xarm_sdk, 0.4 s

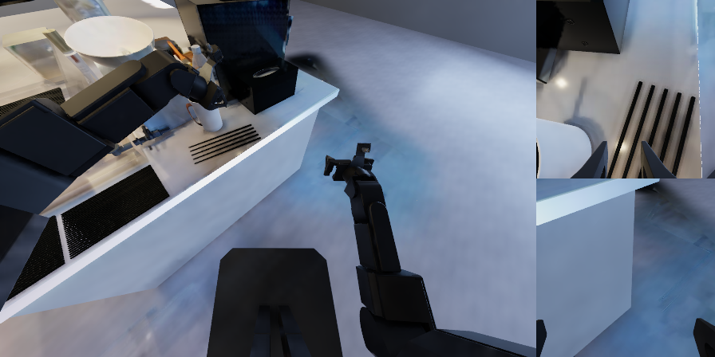R 552 -237 15, 94 0 -35, -1 -100 -1, 99. L 673 177 158, 55 -37 -75, -66 -74 -12, 22. Base. Camera 217 27 451, 50 0 -87, 0 -100 0
right.set_servo_cartesian([552.3, -237.1, 14.8, -178.2, -69.5, -2.1])
right.set_gripper_position(845)
left.set_servo_cartesian([672.7, 177.2, 158.1, -170.5, -40.8, -48.3])
left.set_gripper_position(190)
base.move(0.0, 0.0, 0.0)

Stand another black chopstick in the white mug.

right.set_servo_cartesian([552.4, -237.1, 15.0, -178.2, -69.5, -2.1])
left.set_servo_cartesian([654.0, 148.6, 114.7, -173.1, -25.9, -53.8])
left.set_gripper_position(196)
